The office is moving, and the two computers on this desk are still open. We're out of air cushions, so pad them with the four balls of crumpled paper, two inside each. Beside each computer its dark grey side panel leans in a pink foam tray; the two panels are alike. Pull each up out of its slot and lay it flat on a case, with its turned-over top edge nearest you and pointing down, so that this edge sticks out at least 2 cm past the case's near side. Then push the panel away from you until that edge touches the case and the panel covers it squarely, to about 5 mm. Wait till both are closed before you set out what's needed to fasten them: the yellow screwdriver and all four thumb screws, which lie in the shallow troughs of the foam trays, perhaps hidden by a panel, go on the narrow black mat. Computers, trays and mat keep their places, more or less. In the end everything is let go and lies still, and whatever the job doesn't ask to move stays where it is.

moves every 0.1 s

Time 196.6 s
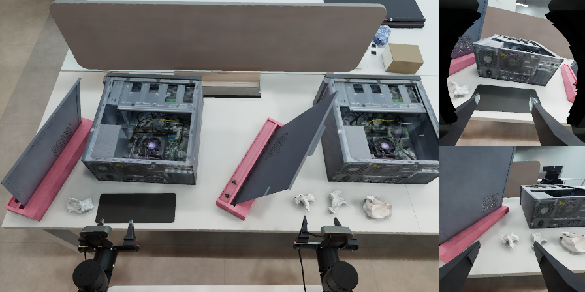C560 R571715319503514599600505496088 L423718317506521598599486497088

R500505506491499499500 L491503505494493498500
R501509512482498498500 L483507510489486495500
R500508518475496497500 L472504515486478493500
R499508521471494496500 L466502518484473492500
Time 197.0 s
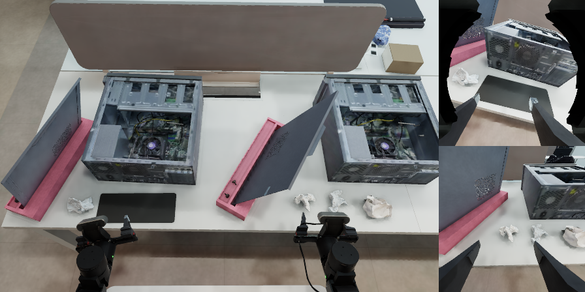C560 R572719323502541591600501498088 L416723320489540591597483519088

R499513521467493496500 L464504520482471491500
R500518519465493496500 L463506519482470491500
R500519517464494496500 L464508517481470491500
R500519516464494496500 L464511515480471491500
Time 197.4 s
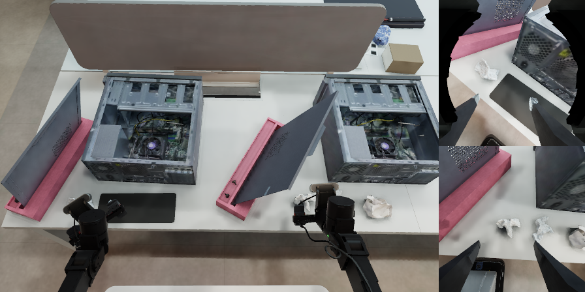C560 R572725332500578563600496506088 L403726328465565568580483558088

R500516512469495496500 L464512514479471491500
R501514507473496496500 L465512512478471491500
R501508501484497498500 L470510509481474492500
R500504496493498499500 L475509505483478494500
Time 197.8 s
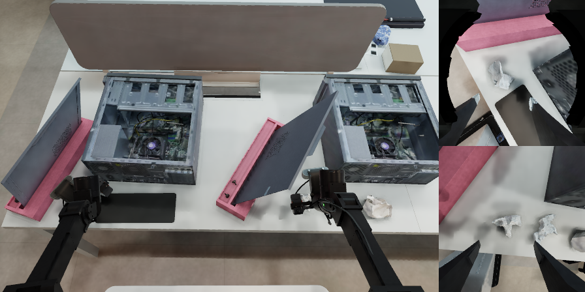C560 R572729336501592539599494511088 L391730334456583535554493584088

R500501496 L486506499489487497500
L494502495495494500500
L497499495
L497498497
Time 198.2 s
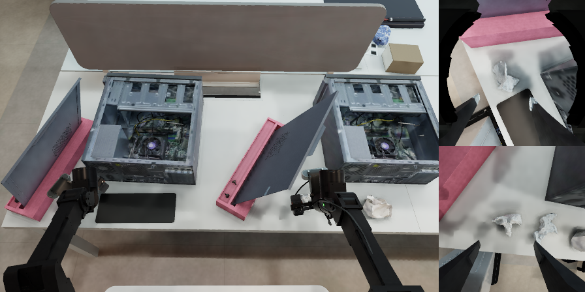C560 R572730335501592538599494512088 L389731334456586526548498588088

L497498497
L497498497
L498498498
L499498499
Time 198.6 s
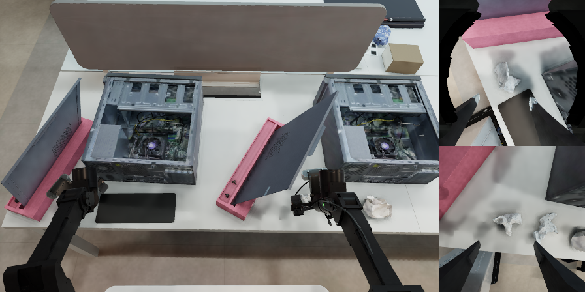C560 R572730335501593538599494512088 L388731334455586525547499588088

hold
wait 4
R501510508500500503500 L496502502499491497500
R503521516500500505500 L492503504497481494500
R503528520501500504500 L488510504496476492500
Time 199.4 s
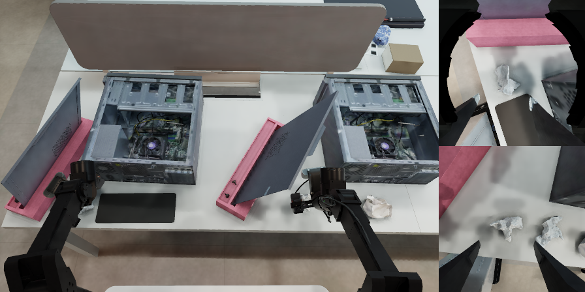C560 R573735338498593536599498512088 L386731336455588517534498594088

R501530519502499502500 L487516502495476492500
R499531517 L487525501497484495500
R499530516 L488532500499493497500
R499518511 L488535502
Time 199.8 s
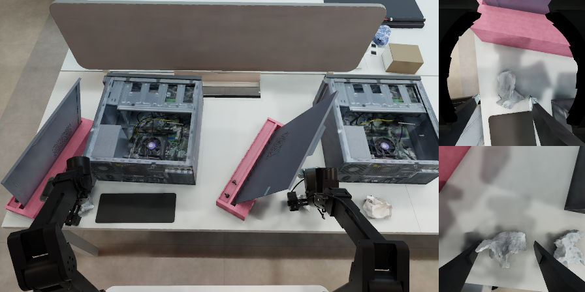C560 R573747344496593537599499513088 L380740336457590506515501599088

R500505505 L487535504
R500500502502501501460 L493521504500501498460
R500500500501501501460 L499509502500502498460
R499500500501500500460 L502503501500502499460
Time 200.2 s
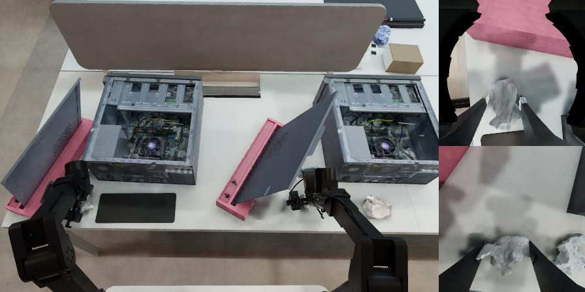C560 R573747345496593538599499513070 L377746337457590506514500599049

R499500500500500500460 L502503501500501499460
R501499500500500500460 L503503499499501499460
R501499500500500500460 L503503499499501499474
L502503499499501499478
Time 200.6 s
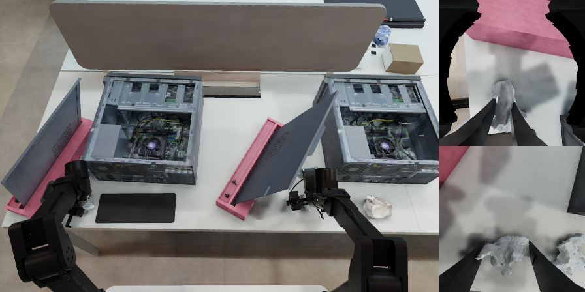C560 R573747345496593538599499513069 L377746337457590507515500599022

L502503499499501499479
L502502499500501499479
hold
hold
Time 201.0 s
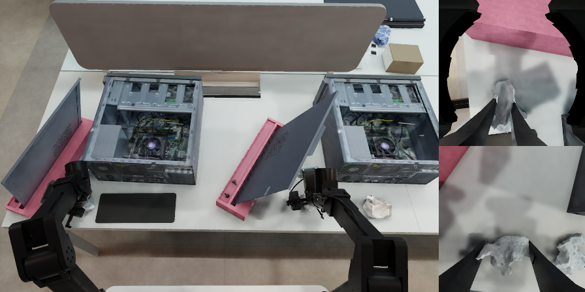C560 R573747345496593538599499513069 L377746337457590507516500599022

hold
hold
R496487495502500500490 L507486496
R493474490 L513472491500500498490
R482473481509500501490 L521453491503501495490
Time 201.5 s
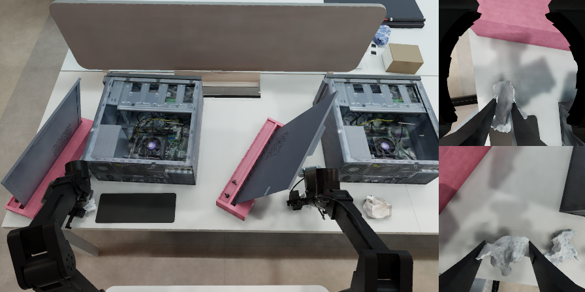C560 R570740342495591542599499514069 L381740335461592507518499598021

R472478474514500502490 L526443495506501491490
R459486472523500504490 L533439500509502485490
R452491473530500505490 L538440501509503481490
R447492474530500505490 L543442506510504481490
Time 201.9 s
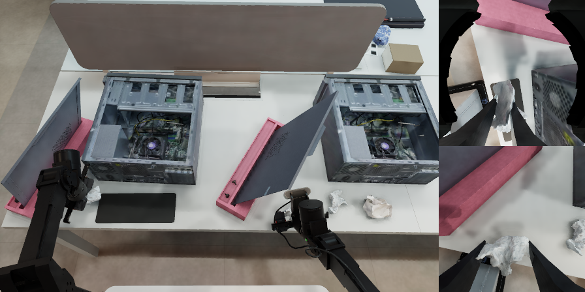C560 R553736328488575565598499519069 L395718336482596521520483597021

R446488478529501506490 L546444509510505483490
R446486482522501505490 L549452519510508489490
R445486484515500504490 L550457526510510494490
R443487488505498503490 L550468536510512502490
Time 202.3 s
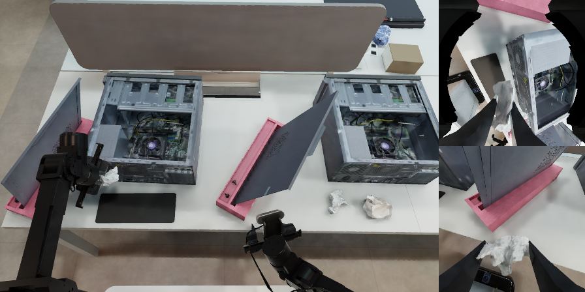C560 R529733319480558579597498526069 L415700345499594535530467590021

R441488491499496501490 L549475542510513508490
R441492497493491497490 L546483549511511510490
R443499500488487493490 L542485553512509509490
R445504508484480489490 L540490557513505505490
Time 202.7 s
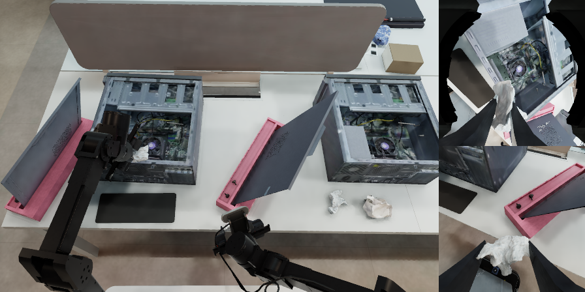C560 R505729318471567568591499540069 L435696364498589545548461578021

R448509513482474486490 L540493558514502501490
R455513518481470484490 L539497560514498495490
R458515519481468483490 L538499562514496490490
R465517517483472485490 L532500555513495489490
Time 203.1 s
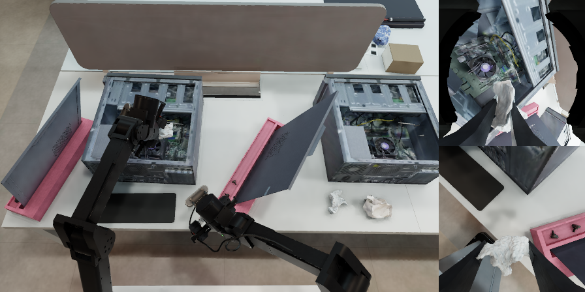C560 R485732326465585538571497570069 L451698385505582557545447572021

R471518513485475487490 L529499548511495489490
R480526510491484491490 L515494529508496493490
R485533509495492495490 L504492513505497496490
R492530506498497497490 L499490505504498499490
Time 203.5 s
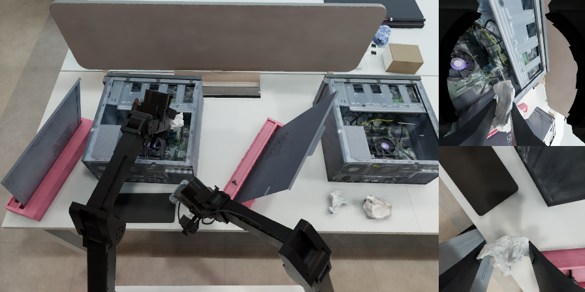C560 R478742331469593522558500582069 L457700394510578561539440570021

R495522504 L498490505504498500490
R496510503501499501520 L497491505504498500490
R498506502501500500520 L497491504503498500490
R500503501501500500516 L497492503503498500490
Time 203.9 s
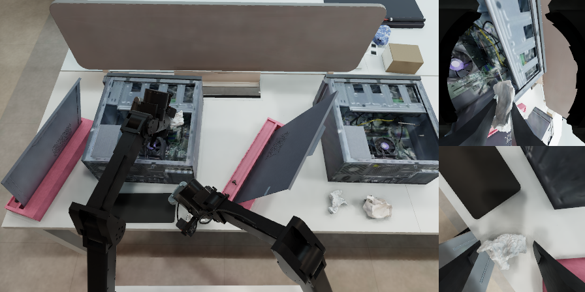C560 R476746331469592522557500582086 L457699395509577563538439569021

R501503501 L497495502
R501503501 L498498501
R501502501 L499498500
hold
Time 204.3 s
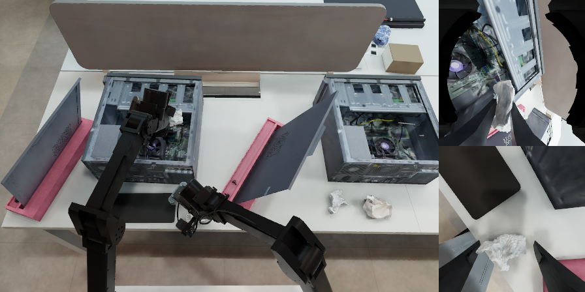C560 R476746331468592522557500582087 L456698395509576564537438569021

hold
hold
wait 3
R505484496 L499518501497500499490
R511468492 L498535502494499498490
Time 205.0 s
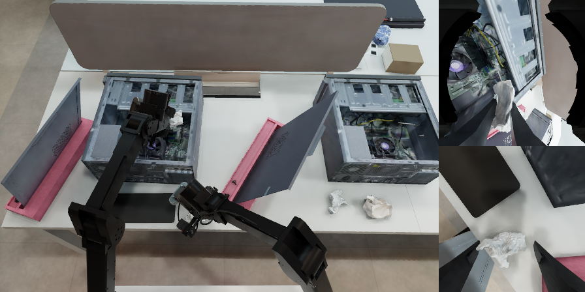C560 R478743331469592523557499582087 L456701395508577563537439570021

R520460483500502500500 L500547503491499498490
R526464476499504499500 L503551504490499497490
R535477464499509498500 L509551502489500496490
R540486456499512498500 L513549501489500496490
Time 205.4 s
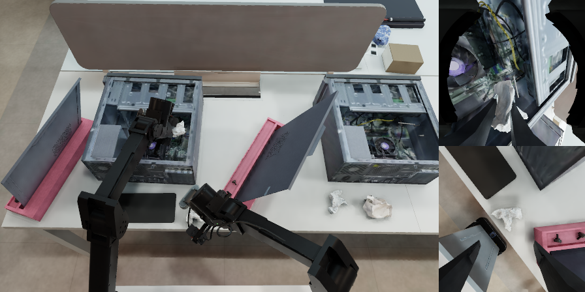C560 R489731320471592526562498578087 L457719396510584553534447578021

R543490452499515498500 L516546501489499497490
R545490453499517499500 L517544501490499497490
R551493458500519500500 L513534498493500497490
R556496463500521501500 L506525498496500498490
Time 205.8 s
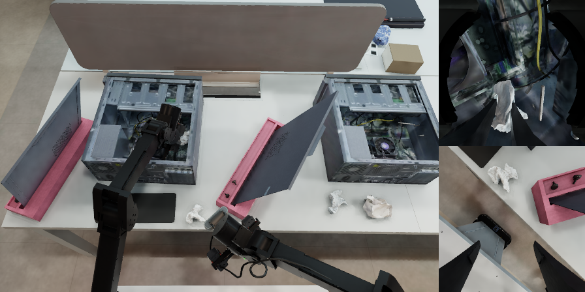C560 R507727303476592531576498565087 L461733396512588545532454583021

R561501478500523503500 L502512500
R564505491501525505500 L501508500
R565510508502526508500 L500506499498500500532
R563512519502525509500 L500506499498500500532
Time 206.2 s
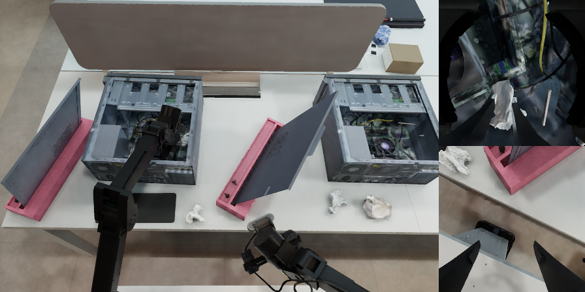C560 R533730301481590539593504537087 L462734397512588546531453583036

R560511525502524510500 L500506498498500500525
R558509526502522509500 L500506498498500500506
R559505525502522506500 L500505498
R559502523501522504500 L500503499
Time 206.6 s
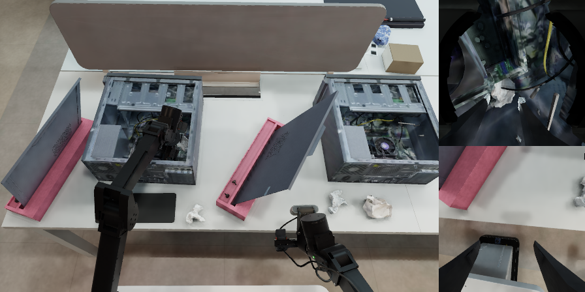C560 R558733312488588547599513502087 L462735396512589544531454583051

R561498521500524502500 L498484498
R562496519499525500500 L496466497
R563491520499526499500 L494452497502501500500
R564490519498527498500 L492447495504501501500
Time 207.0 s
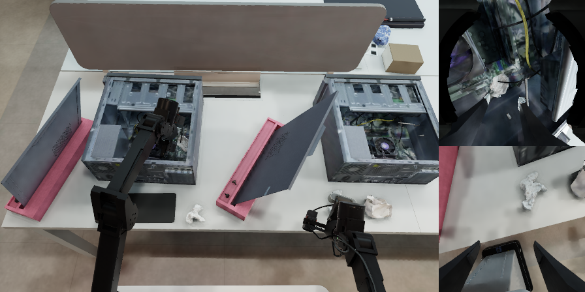C560 R583732319505589546593512466087 L460724396512588545530453583051

R566490518498528497500 L491444495509502503500
R567491517497529497500 L491443496514503505500
R567490517497530497500 L491445498517503505500
R566490516497530497500 L492449501518503505500
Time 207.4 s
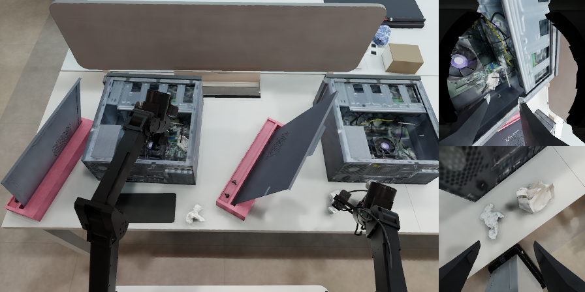C560 R608728327525590536575506434087 L457704395510581558535442574051

R557492512498527497500 L495469502512502504500
R548494509498523498500 L499486502506501503500
R526497504498513500500 L501498501
R509499500499506500500
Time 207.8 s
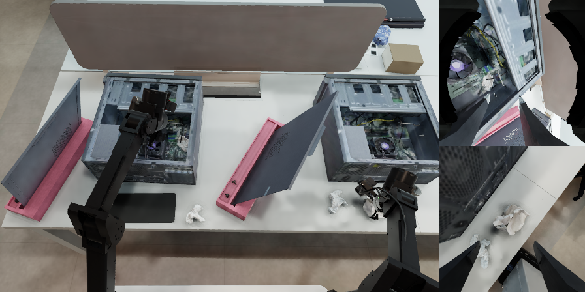C560 R624726331535589528557503418087 L456698395509577564537438569051

R500500498
L499498501
L500498501
hold
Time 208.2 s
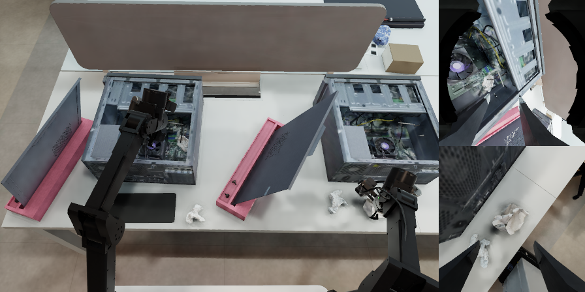C560 R624726331535590527556503418087 L456698395508577564538438569051

hold
hold
hold
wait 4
R503506503501510501500 L503498487501507504500
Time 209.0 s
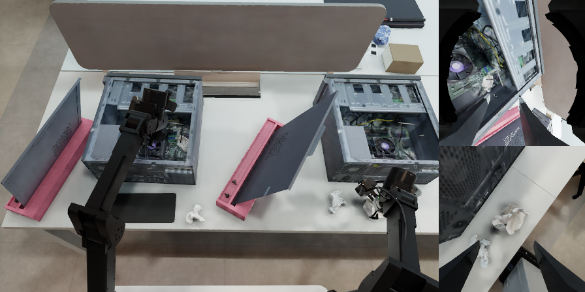C560 R624727331536590526555503416087 L456698394508576564539438569051

R506512506501521502500 L506496474502515508500
R509517508502532503500 L511490459504524513509
R512519508503538502500 L513487452506529515509
R514525506503530501500 L511495447505530519511
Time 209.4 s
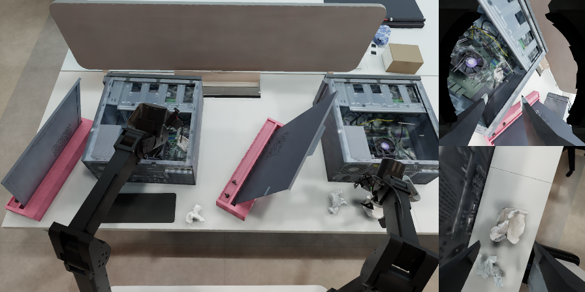C560 R627734335540591513521505402087 L459695378514576563567445551061

R516530503502520501500 L507502445503530521507
R518532504502510500500 L501512442502528524511
R519532504502504499500 L498518441502526526508
R512519503 L501526444501527524509
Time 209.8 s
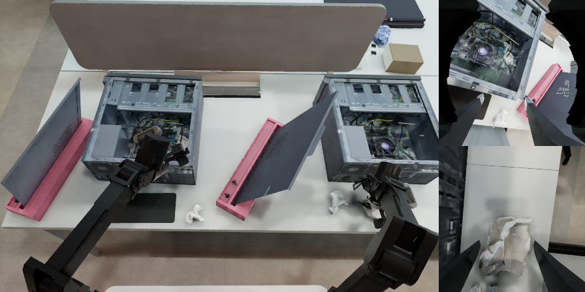C560 R633746336541591508507506400087 L461700355513579559593469520074

R505507501 L507531447499529521506
R501500501501499499460 L516537452498532517507
R500500500500499500460 L521540456497533514500
R500500499500499500460 L525542458496534512505
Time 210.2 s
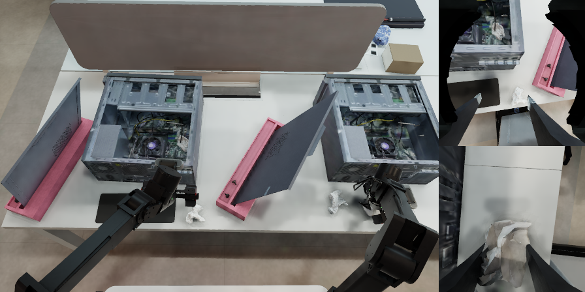C560 R634747336541591509507507400058 L467714337518585550598491481083

R500500499500499500460 L527543458495534511500
R499500500500499500460 L524537464496529509500
R499499500500500500460 L520532469496525507500
L511519483498514504500
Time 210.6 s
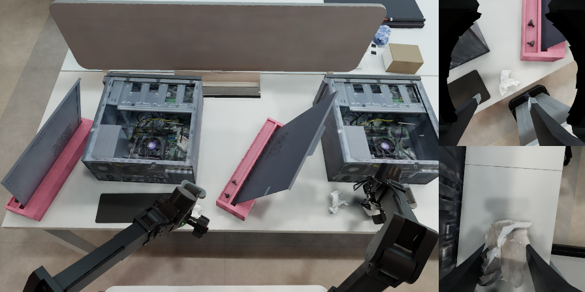C560 R634747336541591509508507401058 L476727324524590538585499448085

L504508492499506501500
L500502498
L499503498
L499502498
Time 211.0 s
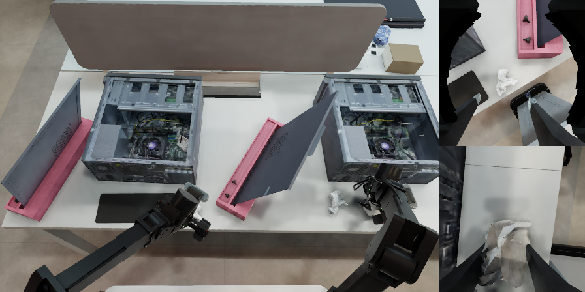C560 R634747336541591509508507401058 L477728323525589537584500445085

L499502498
L499502498
L499502498
hold
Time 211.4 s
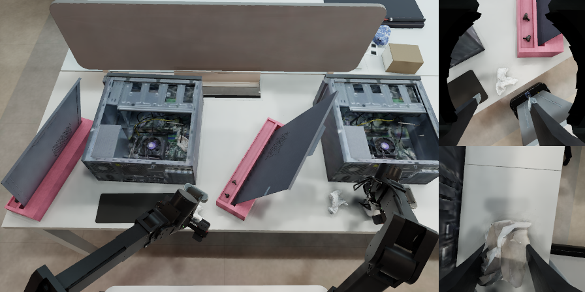C560 R634747336541591509508506401058 L476728323525590537584499445085

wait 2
R496485496 L503512503
R491470492 L506524506499499500500
R496451493502501498490 L508532510
R503441496504501496490 L510531513
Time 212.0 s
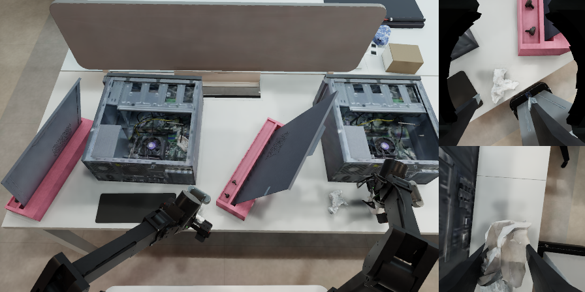C560 R632733335542590512508509401058 L478738325524591535584499445085

R514435500505502494490 L511529515
R523434502505502493490 L511529516
R523440514505499491490 L507517511
R520445524504495490490 L504505505
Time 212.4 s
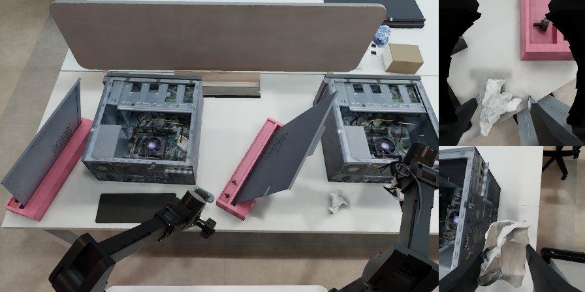C560 R640707339551583520508518402058 L480746329524590535584499446085

R514458542502490488490 L503499502501500499460
R510469553500486487490 L502500501500500500460
R506480564500483486490 L501500501500500500460
R507484569501483485490 L501500501500500500460
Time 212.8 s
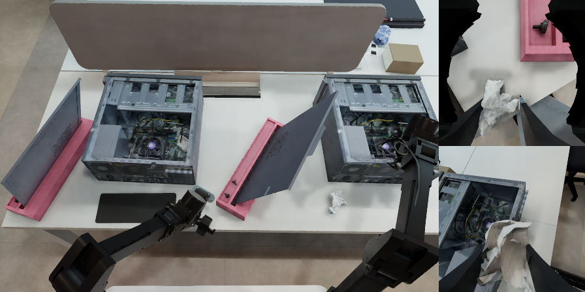C560 R642696361559574533529518406058 L481746329524590536584499446053

R514491571506489488490 L501500501500500500460
R520497571510494491490 L501500501500500500460
R527504560514501497490 L501500500500500500460
R529508552517506501490
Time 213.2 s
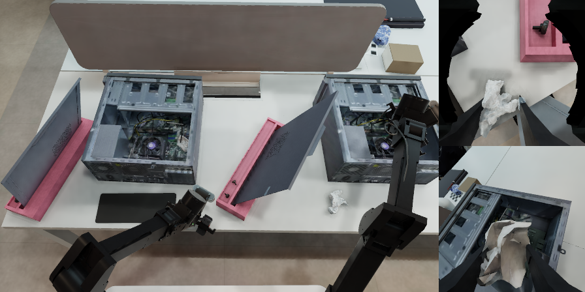C560 R649696386562564545536527411058 L481746329524590536584499446052

R519505530512505502490
R508501511506503501490
R502495504503501499490
R501496503
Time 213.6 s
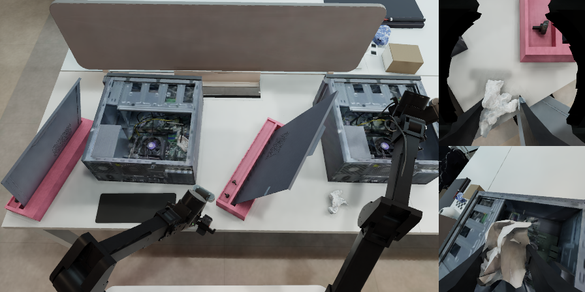C560 R652698391563562547533533412058 L481746329524590536584499446052

R502497502
R502497502
R501498502
hold
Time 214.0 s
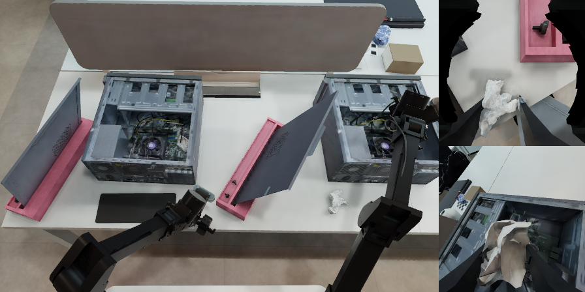C560 R652697391563561547533534412058 L481746329524590536584499446052

hold
hold
hold
R512509506503501501490 L497485498
R524518511505503501490 L495471495
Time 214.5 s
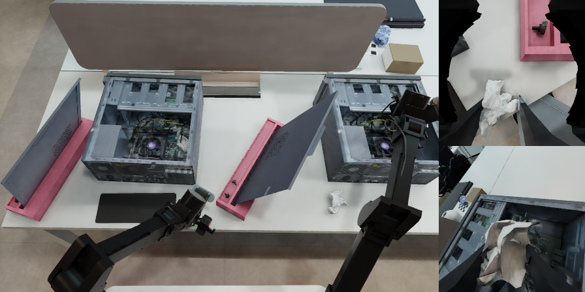C560 R655699393564560548532536412058 L480743329524590535584499446052

R530528512504502502490 L489454498501498499490
R530532511502501501490 L483447501501496499490
R524533511500499500490 L476444508502493499490
R520536510497497499490 L472444513502491500490
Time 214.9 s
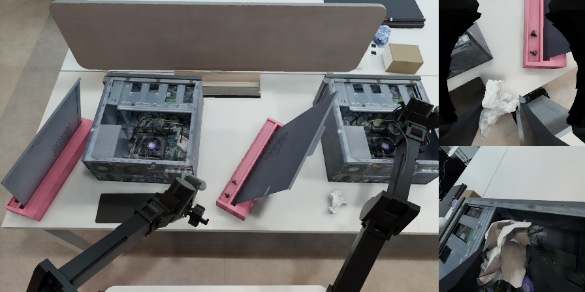C560 R666712397565560547529538412058 L475722331524588540587498452052

R516539507493495498490 L469444517502490500490
R513541504491493497490 L468444517502490499490
R509533502491494497490 L467449521502490499490
R506525502492494497490 L467453526502490499490
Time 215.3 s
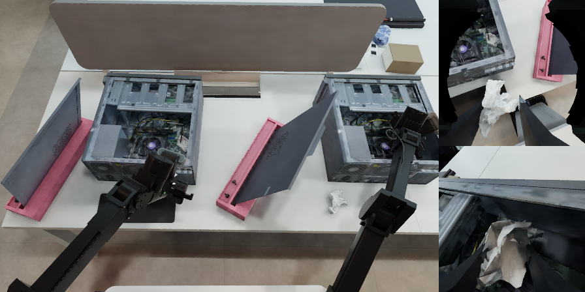C560 R671727398564563544535528410058 L463700341520586548594498465052

R503521501493495498490 L468467536502489500490
R503518501494495498490 L469480542501489500490
R502510501496497498490 L471496550501489500490
R501503500 L472505555501489500490
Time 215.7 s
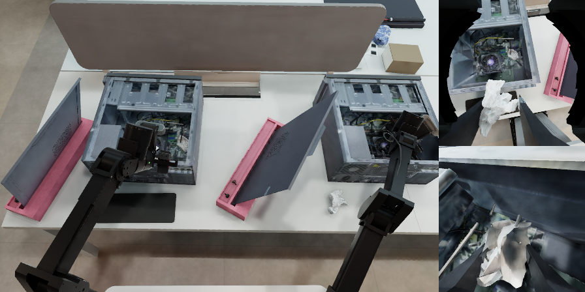C560 R671733398563564543539521410058 L450693359511585552598499481052

R501498500500499499520 L475512557501490500490
R500498500500499500521 L477514558502491499490
R500497500500499500516 L482519551501492500490
R500495500 L486525543499494500490
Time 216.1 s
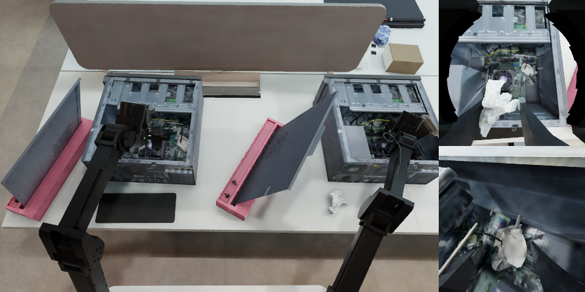C560 R671733398564564543540521411077 L441701380505585552600499493052

R500497500 L492532529496496500490
R500498500 L497536520494498500490
R496483500504502501500 L499537514493499500490
R492469499508504503500 L500537511493500500490
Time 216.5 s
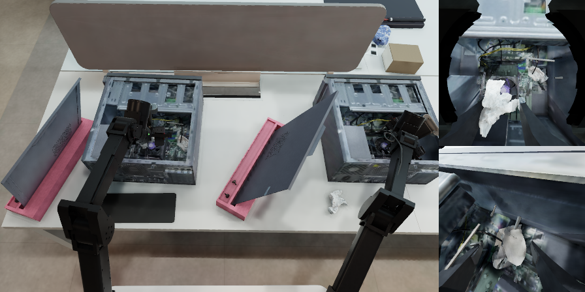C560 R671730398563564544539523411077 L440716387502589545600500495052

R489456499512506503500 L500527505496500499490
R486454499513506504500 L500517502
R479457496510505504500 L501505502
R474459491506503504500 L501500502
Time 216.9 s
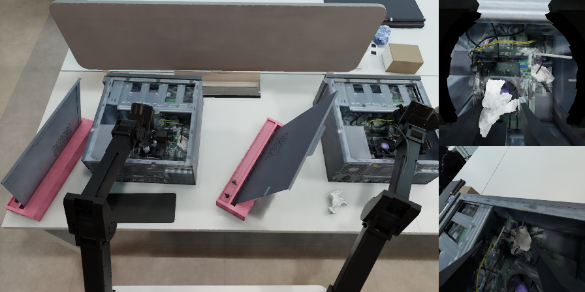C560 R665711396564560548532536412077 L440723388503591542600499495052

R469467479501497501500 L500498501501500499521
R467476467497492499500 L500498500501500499521
R463479460495487497500 L500498500501500500516
R462478455493483495500 L500497500
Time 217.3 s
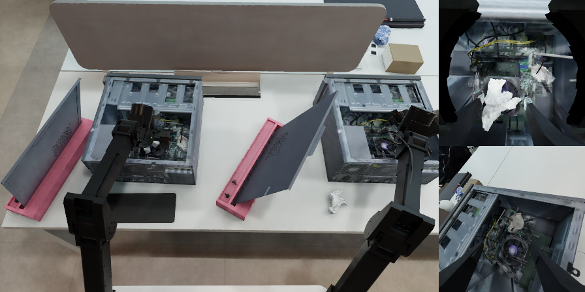C560 R651702381558563552542532415077 L440724388503591542600499495071

R459480452492481495500 L500496501
R459482452491480495500 L500497500
R456494453489479496506 L500485500
R452505453487478497506 L500470500
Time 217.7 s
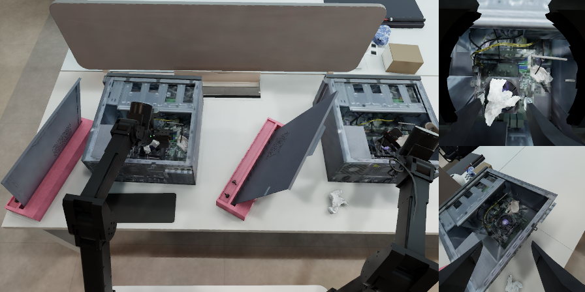C560 R635694361548565558564519426081 L440719388503590544600499495071

R449524458484477499500 L500461497502500499500
R449536463483476500500 L500464491502500500500
R451549471482476501500 L499465484506500500500
R453555475482477501500 L498460482512500499500
